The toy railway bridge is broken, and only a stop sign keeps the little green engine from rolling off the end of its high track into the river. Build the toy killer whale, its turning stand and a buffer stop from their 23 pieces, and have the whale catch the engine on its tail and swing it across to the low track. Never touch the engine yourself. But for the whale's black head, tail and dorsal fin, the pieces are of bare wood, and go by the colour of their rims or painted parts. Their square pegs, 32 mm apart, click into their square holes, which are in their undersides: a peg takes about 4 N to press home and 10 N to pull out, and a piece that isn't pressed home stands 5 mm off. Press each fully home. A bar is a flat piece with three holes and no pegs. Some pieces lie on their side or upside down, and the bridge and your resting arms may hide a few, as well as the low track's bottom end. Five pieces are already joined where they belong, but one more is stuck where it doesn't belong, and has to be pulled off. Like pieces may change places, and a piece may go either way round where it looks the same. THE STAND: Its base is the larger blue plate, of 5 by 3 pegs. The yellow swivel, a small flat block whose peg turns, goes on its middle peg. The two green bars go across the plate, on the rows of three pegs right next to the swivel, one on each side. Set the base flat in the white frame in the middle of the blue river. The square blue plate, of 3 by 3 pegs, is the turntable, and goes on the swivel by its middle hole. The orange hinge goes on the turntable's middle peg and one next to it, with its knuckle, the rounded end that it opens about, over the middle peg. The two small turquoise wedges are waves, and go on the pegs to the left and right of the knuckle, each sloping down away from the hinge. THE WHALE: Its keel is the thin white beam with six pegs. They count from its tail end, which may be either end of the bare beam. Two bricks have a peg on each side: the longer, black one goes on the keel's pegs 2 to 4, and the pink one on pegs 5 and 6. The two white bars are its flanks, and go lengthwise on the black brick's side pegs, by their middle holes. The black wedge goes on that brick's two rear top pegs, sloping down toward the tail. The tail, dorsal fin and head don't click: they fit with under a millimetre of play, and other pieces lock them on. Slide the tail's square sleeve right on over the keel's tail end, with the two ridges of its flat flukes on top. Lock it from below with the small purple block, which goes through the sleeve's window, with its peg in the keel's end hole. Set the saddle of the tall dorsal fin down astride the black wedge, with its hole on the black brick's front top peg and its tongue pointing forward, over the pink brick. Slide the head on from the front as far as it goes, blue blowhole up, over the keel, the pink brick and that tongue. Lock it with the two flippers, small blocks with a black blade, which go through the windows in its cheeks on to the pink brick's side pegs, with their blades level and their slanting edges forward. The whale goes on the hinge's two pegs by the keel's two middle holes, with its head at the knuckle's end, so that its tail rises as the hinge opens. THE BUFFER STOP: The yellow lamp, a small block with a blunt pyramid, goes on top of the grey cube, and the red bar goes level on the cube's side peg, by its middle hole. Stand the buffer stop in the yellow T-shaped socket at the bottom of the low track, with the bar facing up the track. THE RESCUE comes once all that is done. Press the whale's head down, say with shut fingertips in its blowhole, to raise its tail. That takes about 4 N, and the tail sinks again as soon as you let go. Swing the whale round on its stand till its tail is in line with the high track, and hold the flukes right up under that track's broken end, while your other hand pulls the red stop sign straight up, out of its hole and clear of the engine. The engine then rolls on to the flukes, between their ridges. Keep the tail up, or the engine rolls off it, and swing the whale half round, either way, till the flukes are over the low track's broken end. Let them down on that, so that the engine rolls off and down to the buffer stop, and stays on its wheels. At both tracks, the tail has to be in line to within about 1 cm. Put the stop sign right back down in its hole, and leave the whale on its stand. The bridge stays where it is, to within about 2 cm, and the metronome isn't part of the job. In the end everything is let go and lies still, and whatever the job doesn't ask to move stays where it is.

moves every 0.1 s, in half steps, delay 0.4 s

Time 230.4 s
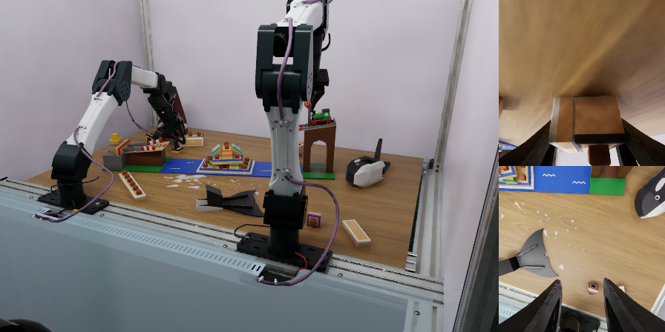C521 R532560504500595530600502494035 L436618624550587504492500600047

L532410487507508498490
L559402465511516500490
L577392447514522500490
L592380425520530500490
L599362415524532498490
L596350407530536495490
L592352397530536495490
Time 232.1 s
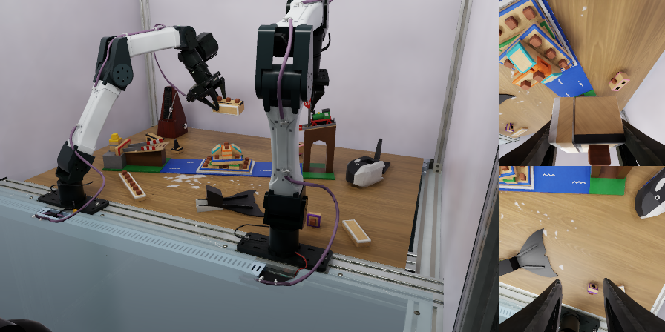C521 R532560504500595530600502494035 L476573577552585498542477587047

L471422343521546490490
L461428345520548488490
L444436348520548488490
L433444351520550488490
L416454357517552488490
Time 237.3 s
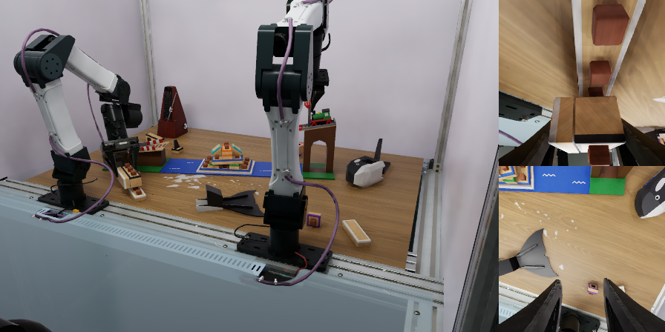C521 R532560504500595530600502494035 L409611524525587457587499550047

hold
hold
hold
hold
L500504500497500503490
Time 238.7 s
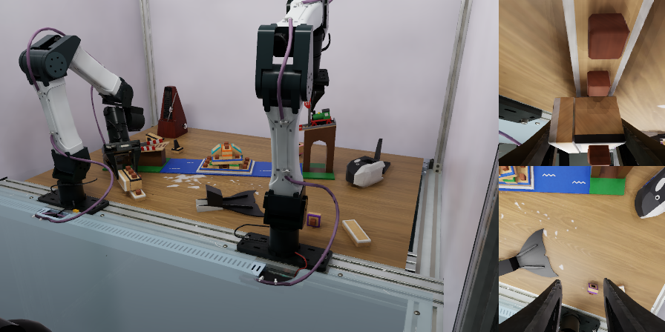C521 R532560504500595530600502494035 L410614524523586455587502549047

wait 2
L492520517511502506490
L482540533526504508490
L475552546531506514490
L465562556538510521490
L467556554536510521490
L468552553534508519490
L468552553534508519490
L468552553534508519490
L486524526517504508490
L506498497500500494490
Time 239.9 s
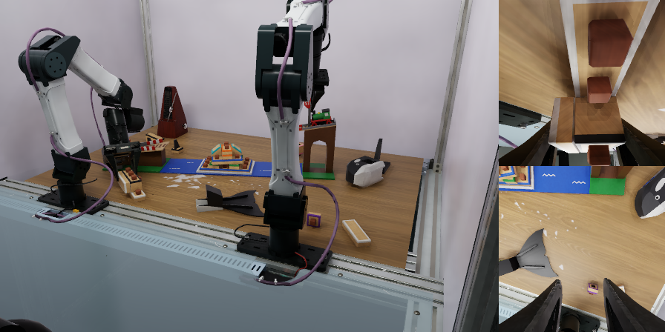C521 R532560504500595530600502494035 L410615524523587456587501549047

L504498499
hold
L503502503
L503502503
L503502503
L503502503
L503502503
L503502503
L503502503
L503502503
L503502503
L503502503
L503502503
L501500501501500499490
L500500500500500500490
L500500500500500500523
L500500500500500500523
L500500500500500500519
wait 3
L493478507
L489458517
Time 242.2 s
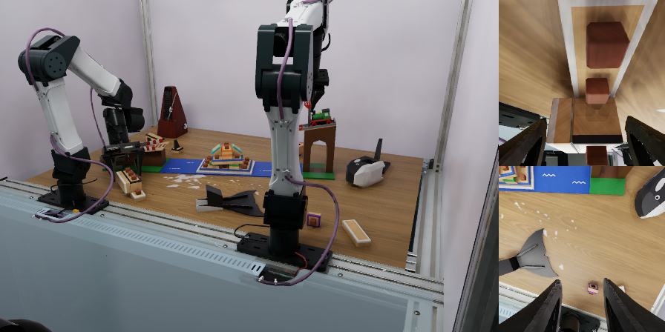C521 R532560504500595530600502494035 L410615525523587457587501550068

L485436527
L485422538503502497500
L495412542507500493517
L505408541511498489517
L519392546521496481511
L530378552528494474500
L539354555536492466500
L544336552542490460500
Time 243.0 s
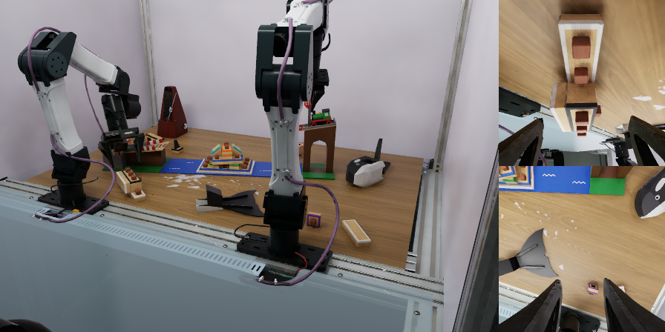C521 R532560504500595530600502494035 L409605532526588461585498552079

L544322540545492457500
L543314528546492456500
L537308514546494456500
L534308502548496454500
L528308488548500454500
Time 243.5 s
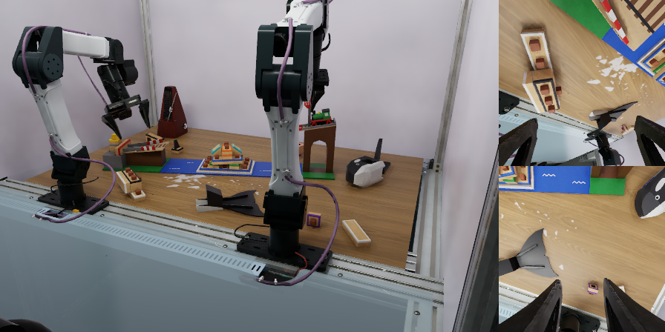C521 R532560504500595530600502494035 L414583545540590482582474552085

L524306478550504454500
L519306466553508457500
L515304459557510458500
L509306450563514461500
L506306448569516464500
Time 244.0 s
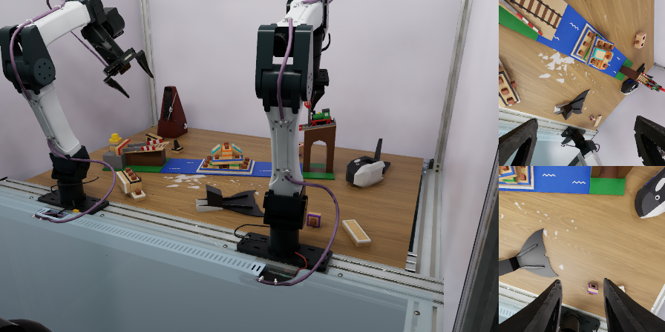C521 R532560504500595530600502494035 L420550549560579511570441541085

L507314470579516474500
L508320497587516482500
L518372565579512502500
L524420627572504517500
L529484676553498532500
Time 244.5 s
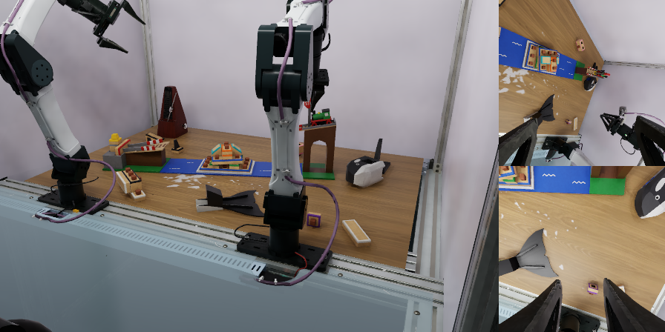C521 R532560504500595530600502494035 L421515543575556535556418512085

L528518695544494538500
L516530681541494538500
L503530665541492538500
L493530647540494536500
L492546649533496538500
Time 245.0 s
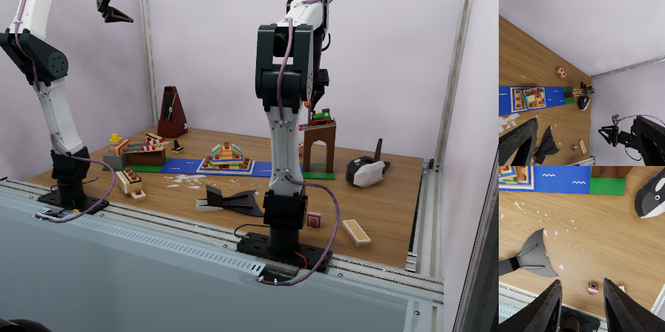C521 R532560504500595530600502494035 L425501557575546547559421482085

L489564651527498538500
L485576650523498539500
L481582640522502538500
L479592633517502539500
L475604626515504539500
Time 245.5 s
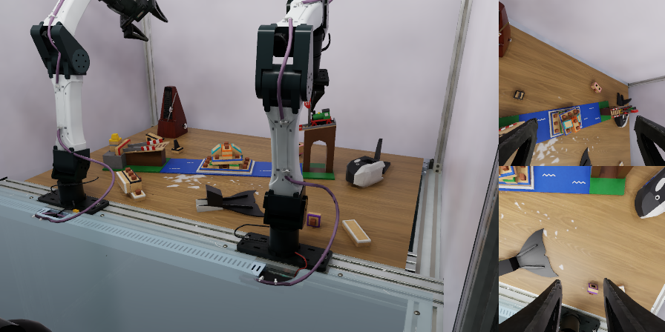C521 R532560504500595530600502494035 L427516584562560551576438481085

L469612621512506539500
L463618612508508538500
L457620607506508537500
L454626595503510537500
L453632585500512537500
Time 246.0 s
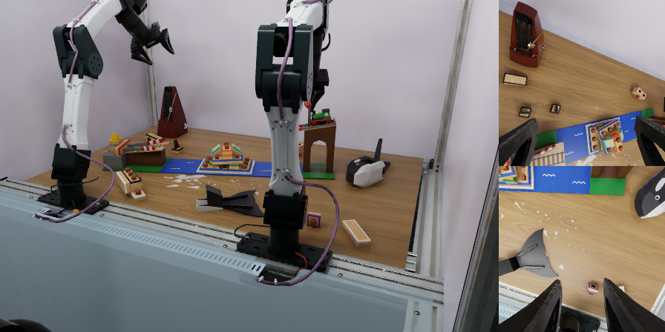C521 R532560504500595530600502494035 L424542608543577547590461482085

L450636574499514535500
L447636569498514534500
L447630557496514530500
L448620550496514527500
L455604540497512523500
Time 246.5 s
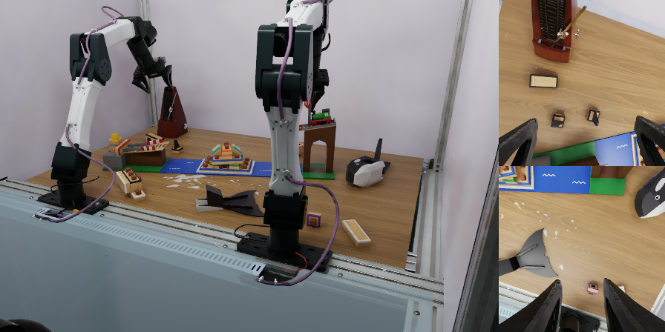C521 R532560504500595530600502494035 L417572622526590536596480481085

L459592533500512520500
L471570533504510513500
L481556534509508508500
L489530537511506506500
L493510533513504501500
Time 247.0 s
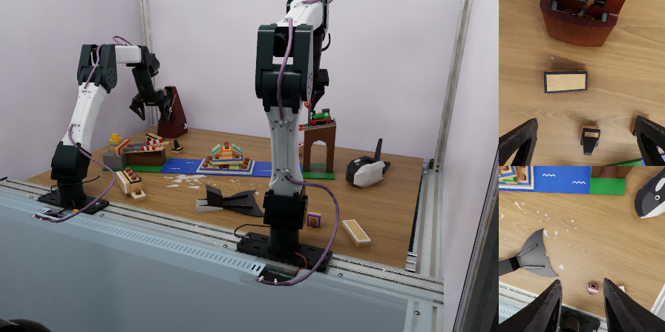C521 R532560504500595530600502494035 L408599626512597522597494476085

L495498531513504501500
L496492527511502500500
L495492523511502500500
L495492523510502501500
L495494520508502500500
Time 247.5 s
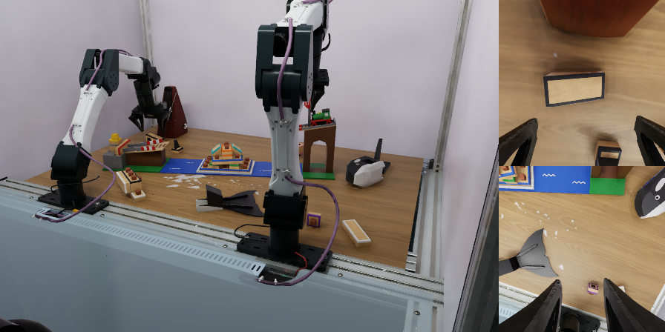C521 R532560504500595530600502494035 L406610627508598519596497474085

L495494514507502501500
L496496510
L500496506
hold
hold
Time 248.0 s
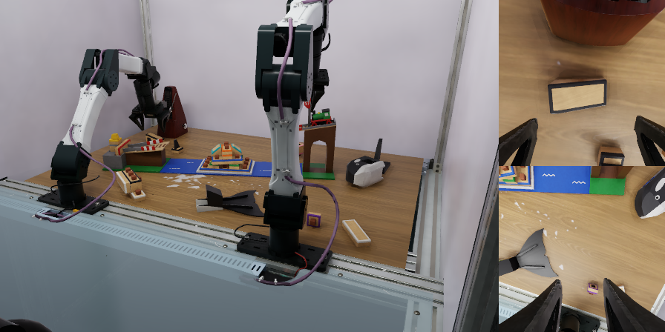C521 R532560504500595530600502494035 L406609630508597523596499473085

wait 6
L501512501499498499500
L500526503
L502538507
L503548508
L503548508
L503544508
L503536506
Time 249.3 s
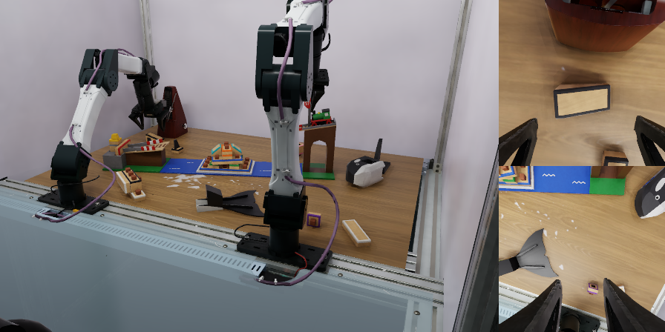C521 R532560504500595530600502494035 L405609631508596525596500472085

L503532506
L501532504
L503532506
L503534506
L503530503
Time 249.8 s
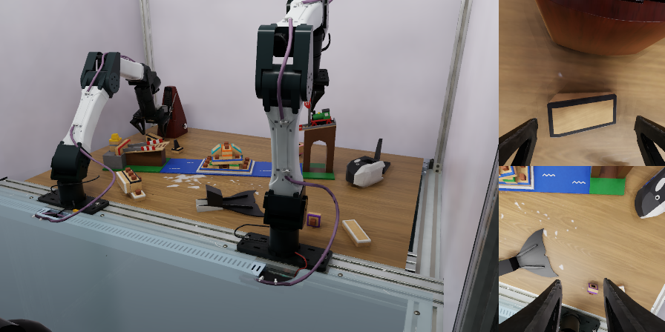C521 R532560504500595530600502494035 L406615632508597525596500472085

L503524500
L501518499
L501514499
L501514499
L501512499
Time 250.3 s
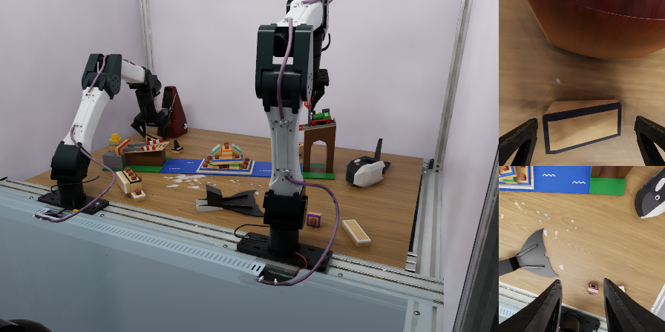C521 R532560504500595530600502494035 L406618633508597525596500472085

L501512499
L500512497
L500510497
L500504497
hold
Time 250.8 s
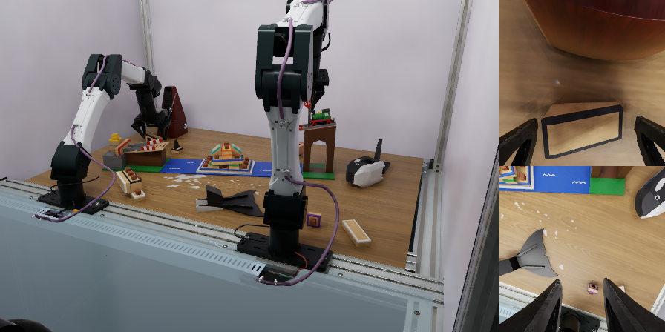C521 R532560504500595530600502494035 L406619634508596525596500472085

hold
hold
hold
hold
L500496500
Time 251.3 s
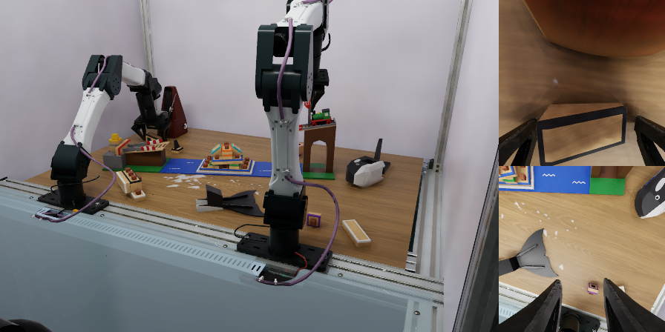C521 R532560504500595530600502494035 L406621633508597524596499473085

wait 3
L501496501500500500466
L501496501500500500466
L501496501500500500477
L501496501500500500488
L501496501500500500488
L501496501500500500489
L500476500
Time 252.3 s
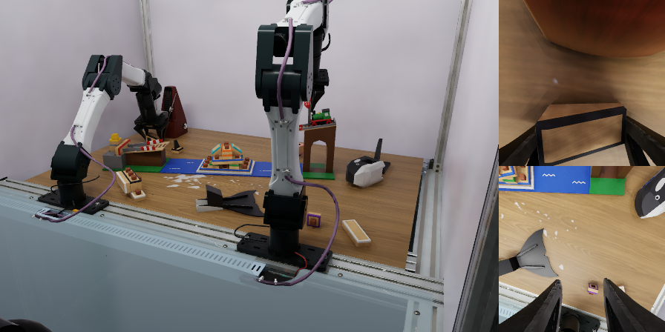C521 R532560504500595530600502494035 L406621633508597524596499473063

L500454500
L506428489
L510410476500502500490
L520406436497508500490
L529392408500512500490
L544376378504520499490
L552372361507526498490
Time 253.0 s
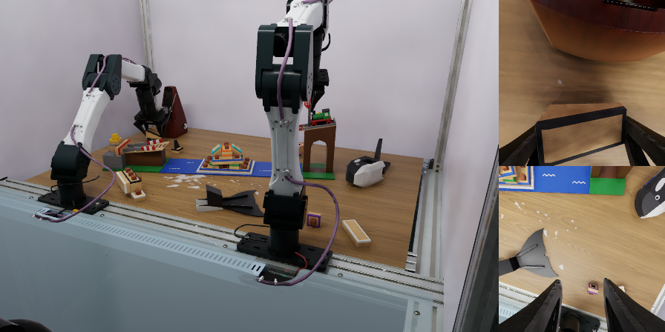C521 R532560504500595530600502494035 L406616634508597524596499473063

L548394351507532498490
L539420343506536500490
L526450333503538500490
L521464333503542500490
L515474336504544499490
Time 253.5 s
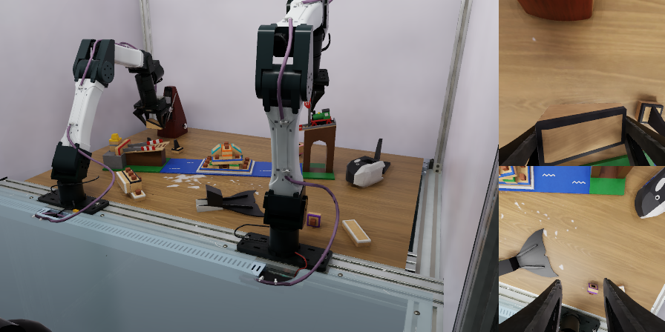C521 R532560504500595530600502494035 L412600615509597522594499465063

L514480337506546497490
L511492334506546494490
L508502334504546496490
L504510336503544494490
L501514336501542496490
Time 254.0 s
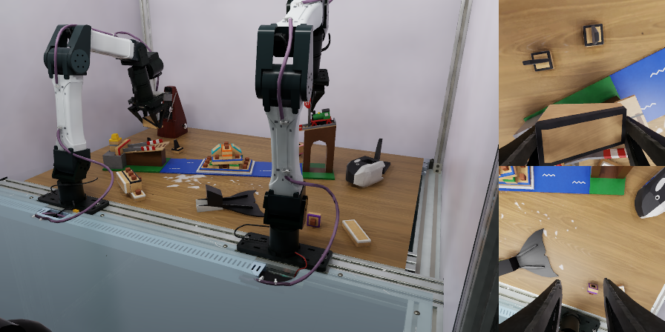C521 R532560504500595530600502494035 L417592582512597519583500445063

L495522333500538497490
L491524332497534500490
L487530345496526501490
L481532362494516503490
L479546393494504506490
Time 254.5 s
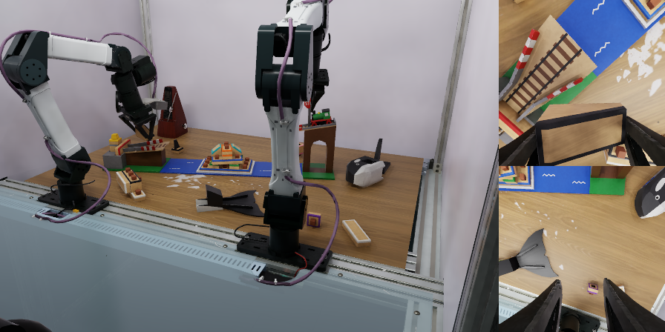C521 R532560504500595530600502494035 L418592550520596519565502424063

L478554417496496507490
L481560454497490509490
L484560479499486507490
L492542500500486503490
L500524506503490497490
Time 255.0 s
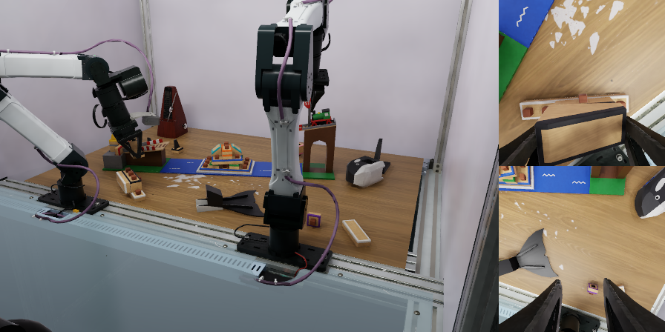C521 R532560504500595530600502494035 L418595521526596512545499411063

L506508508504494496490
L506506506504498496490
L503508506
L501508504
L501506504
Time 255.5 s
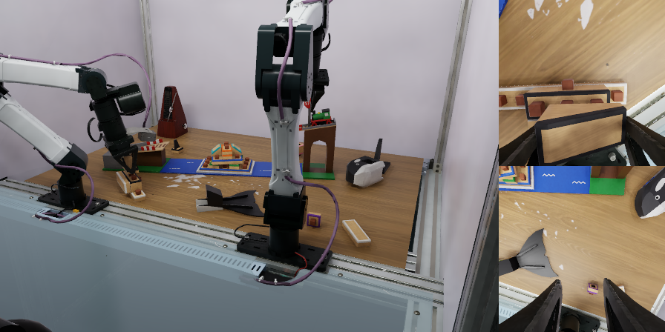C521 R532560504500595530600502494035 L415603516521597511548499412063

L500504503
hold
hold
hold
hold
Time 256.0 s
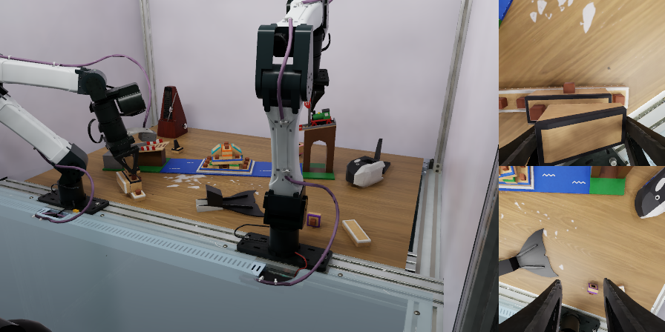C521 R532560504500595530600502494035 L416604516522597513549500413063

L500502500
L500506500
L499508501
L499510501500498500490
L500508503
L500508503
L500504503
L500502503
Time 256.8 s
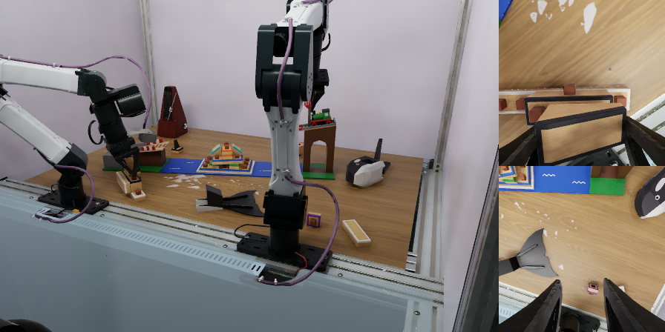C521 R532560504500595530600502494035 L416605517523597513549500413063

hold
hold
hold
hold
hold
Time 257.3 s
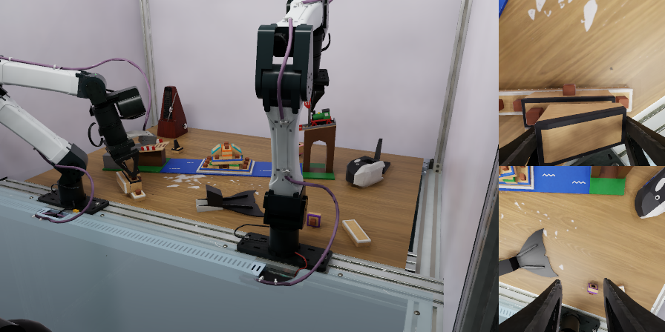C521 R532560504500595530600502494035 L416606517523597513549500413063

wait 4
L500504500499500504490
L500510500499500507490
L500514500497500511490
L500514500497500511490
L500512500497500509490
L500506500
hold
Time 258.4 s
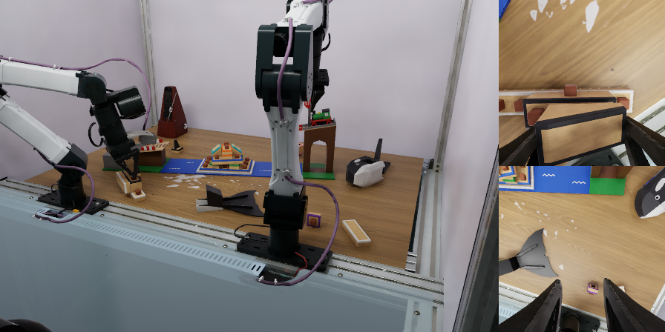C521 R532560504500595530600502494035 L416606517522597513550500413063

hold
hold
hold
L484518493499502504490
L470532485496502504490
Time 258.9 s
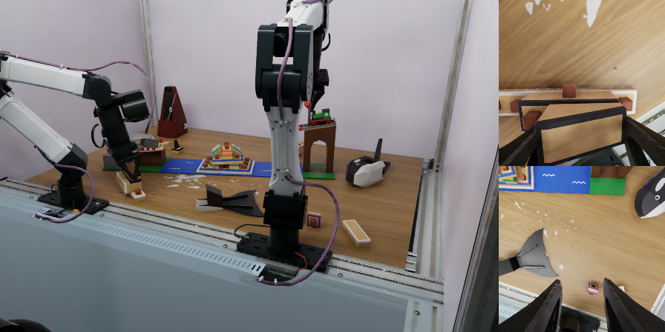C521 R532560504500595530600502494035 L416608517518598512550501413063

L455542481493502513490
L439550474489502523490
L442540477488502527490
L445538477488502530490
L445538477489502528490
L445538477489502528490
L477516489496502513490
L510496501503502497490
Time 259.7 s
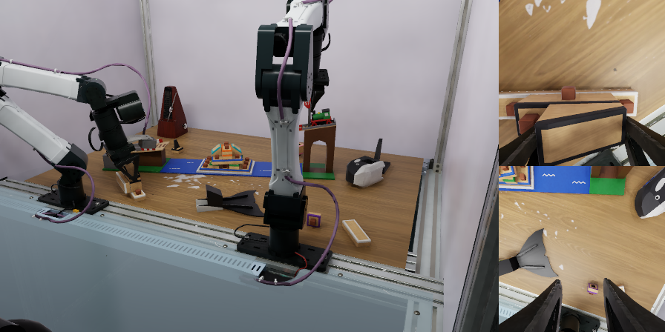C521 R532560504500595530600502494035 L416609517523596513551500414063

L508496500
L504498501
L504498501
L504498501
L504498499
L503498500
L504498501
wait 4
L501498501500500500514
hold
hold
L501498499499500499492
L500496497499500499491
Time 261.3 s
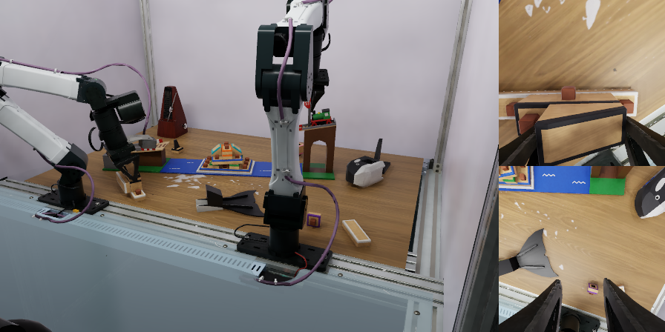C521 R532560504500595530600502494035 L416609517523596514550500413063

L500496497499500499493
hold
hold
hold
R489502500498490493540 L496484496
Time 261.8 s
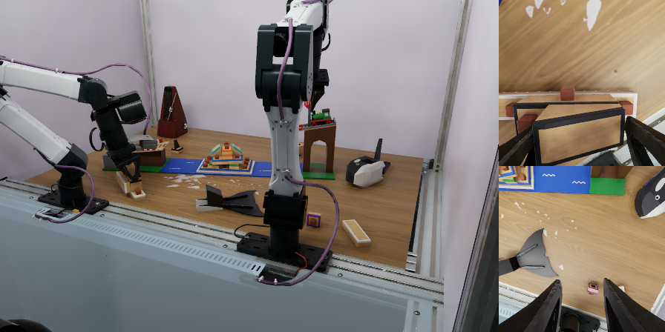C521 R532560504500595530600502494035 L416609517523596514550501413067

R477502503498480484540 L491470494
R458502515502466472537 L489456492
R445498525507456462512 L484450490
R423486548522450454507 L477450489
R408470569538448450500 L474448489
R391454586553456460500 L472440498497500506500
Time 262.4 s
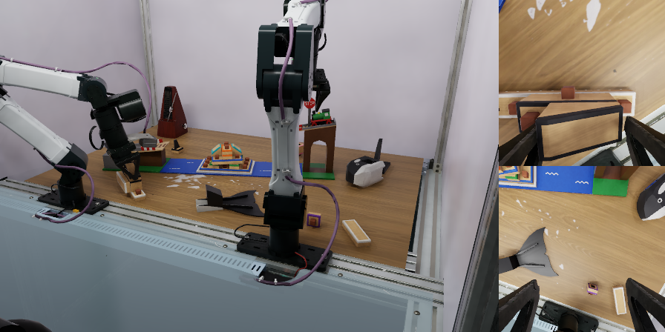C521 R529560505501596529600499500075 L416607517523596514550501414067

R385442598563468470500 L470434505497500506500
R382432603568484488500 L470436510497500506500
R378428608571496502500 L472442512497502509500
R374432615568510519500 L475468503496506510500
R369436623568518530500 L480486495494508509500
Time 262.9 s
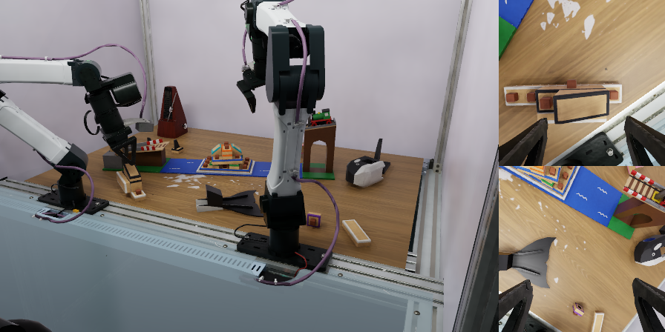C521 R508558513508590544590474536085 L415596517526596515550500414067

R376448639566534544500 L484504490494506509500
R386454651563546556500 L489506492493506507500
R426482668557560562500 L493504493494504506500
R458502677552570564500 L493504493496504504500
R505522670546574559500 L496502493
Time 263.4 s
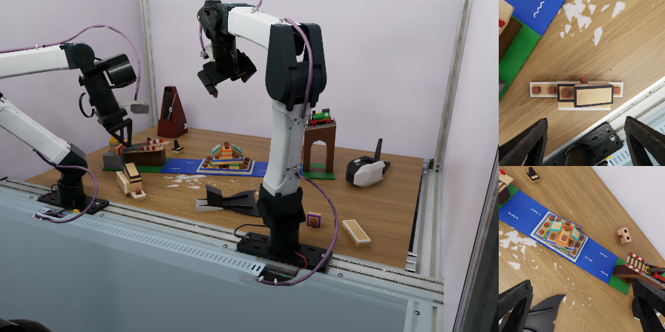C521 R482550529501569572587464533085 L413586520526595517552501414067

R539532661542574552500 L499500496
R577544642536574543500
R593550628533572535500
R605560610529568528500
R612568598526564522500
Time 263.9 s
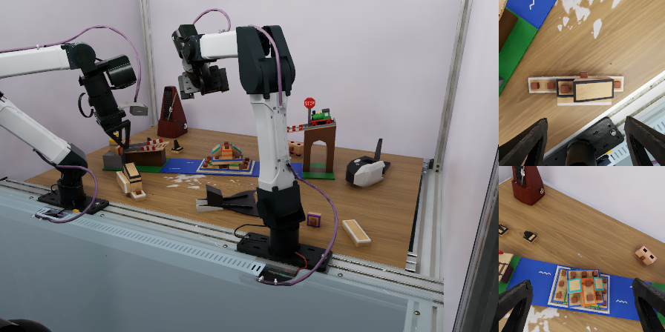C521 R468559554508556582598481504085 L411587519523596515550501414067

R620574581520560517500
R628578569519560513500
R632576556517556508500
R634578549516556504500
R629574537513550501500
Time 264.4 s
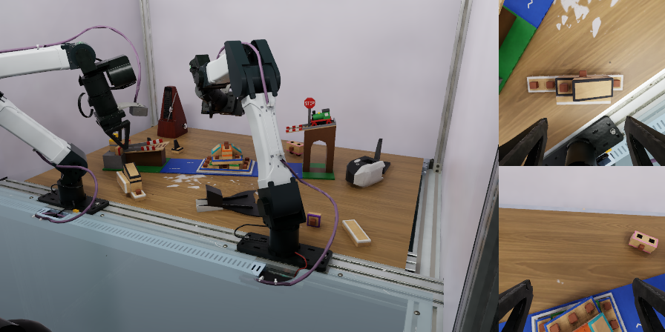C521 R484578576533552579593496464085 L411587519523596514550501413067

R622568530513546498500
R609554520513540498500
R599542519513534496500
R581526523513526496500
R568516527513520496500
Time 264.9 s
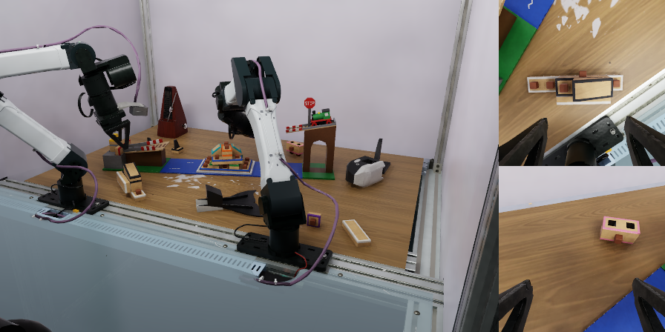C521 R510602586555555563576498435085 L411587519523596514550501413067

R546500525514514497500
R529488519514510497500
R514482514513508496500
R511480511511508497500
R511482511510508496500
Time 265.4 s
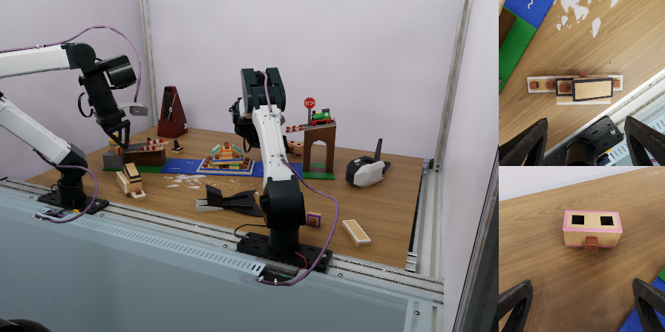C521 R525614588564555554566497425085 L411587519523596514550501413067

R513482510510508496500
R510486507507506496500
R509494503506506497500
R504500501
hold
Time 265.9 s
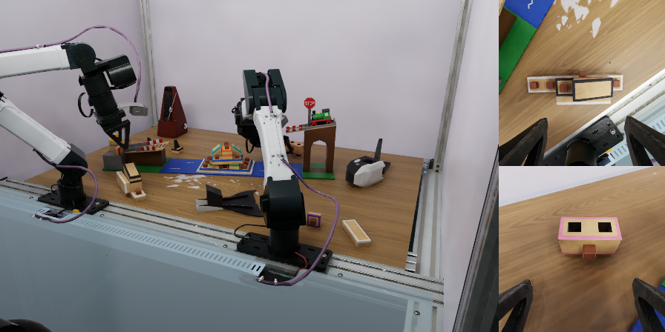C521 R527613589565553554564499424085 L411587519523596514550501413067

hold
hold
hold
hold
R510494498500496500500
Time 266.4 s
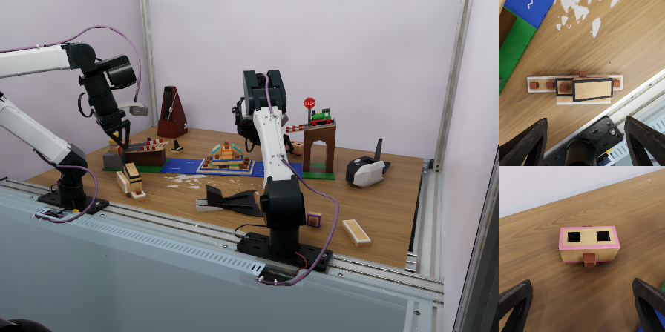C521 R528612590567550554562501422085 L411587519523596514550501413067

R523492497501494499500
R530498504501494499500
R534508505499494499500
R536510521497494500500
R531520528496492501500
R523528531496490501500
R520534528494490503500
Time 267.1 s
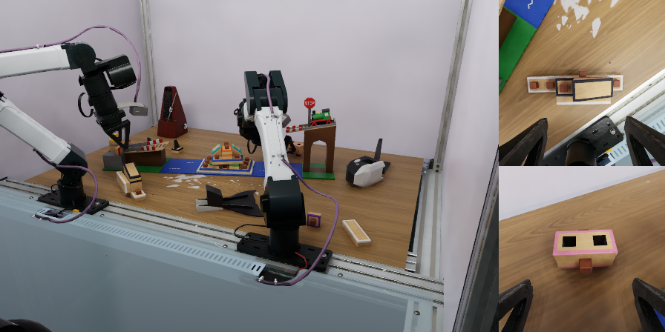C521 R531612590568549554561502421085 L411587519523596514550501413067

R513530524494490503500
R509522525494490503500
R507514524497490503500
R504512518497490503500
R504514516496490501500
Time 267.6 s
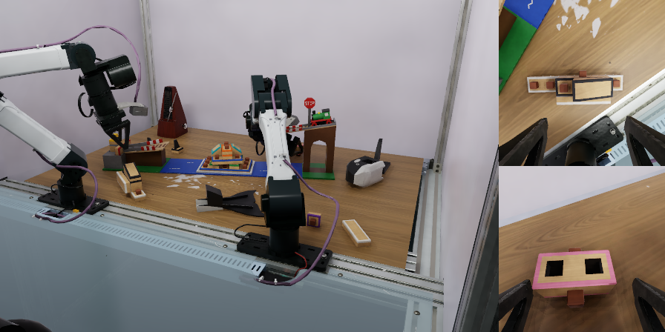C521 R538615594569548554560502420085 L411587519523596514550501413067

R504516516496490501500
R506518517497490503500
R504516516496490504500
R502512513496492504500
R497508511497492503500
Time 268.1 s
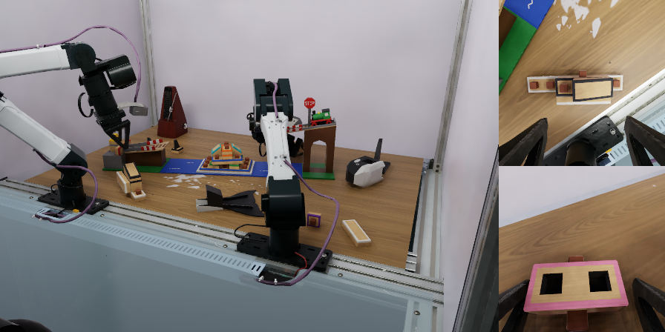C521 R541617596569548554561502421085 L411587519523596514550501413067

R493508507496492501500
R492512503494492503500
R492512503494492503500
R492512503494492503500
R496510501496494501500
